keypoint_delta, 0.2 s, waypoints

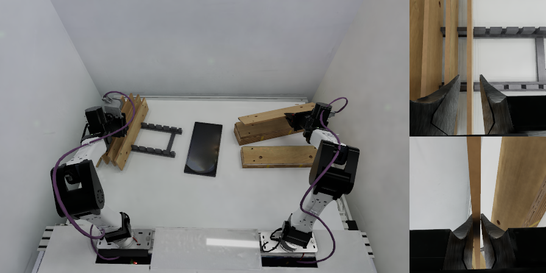R 372 807 681, -8 49 87, 13 87 -48, 8. L -361 804 619, 14 51 85, 98 1 -17, 25. Camera 972, -1 82 57, 100 1 0

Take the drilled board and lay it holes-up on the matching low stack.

R501500497499503498497489506 L499503505499499499508500498
